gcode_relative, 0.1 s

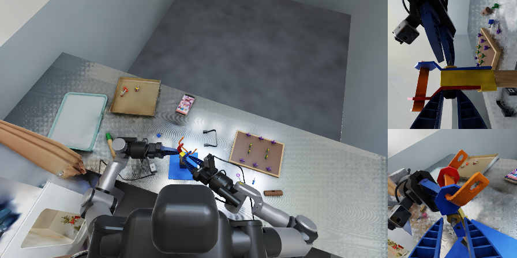R 338 -23 202, 64 73 -24, 63 -68 -39, 29. L 382 28 196, -3 -100 1, -1 -1 -100, 18. Camera 30 -36 1193, 43 -1 -90, 1 -100 2

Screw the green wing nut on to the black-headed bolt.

T1 G91 G1 X-4.8 Y-5.2 Z1.9 A0.0 B0.0 C0.0 S27.5
T2 G91 G1 X0.0 Y0.0 Z0.0 A0.0 B0.0 C0.0 S0.0
